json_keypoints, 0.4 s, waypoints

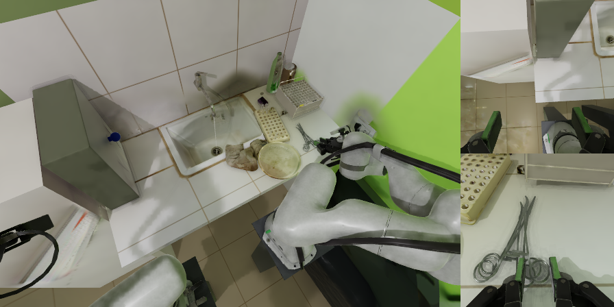R 256 -654 20, 82 2 -57, 4 -100 2, 34. L 203 360 487, 50 0 -86, -1 -100 0, 91. Camera -81 39 961, 45 -25 -86, -48 -88 0
{"right": {"points": [157.5, -656.4, 88.3, 255.2, -626.9, 19.6, 257.1, -681.2, 20.5]}, "left": {"points": [142.5, 360.1, 590.5, 202.6, 304.6, 486.8, 203.2, 415.3, 486.9]}}

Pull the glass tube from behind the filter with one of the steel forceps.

{"right": {"points": [156.8, -661.0, 93.6, 254.1, -630.1, 25.1, 256.2, -684.1, 25.0]}, "left": {"points": [142.6, 360.2, 590.6, 202.6, 304.5, 486.8, 203.1, 415.3, 486.8]}}
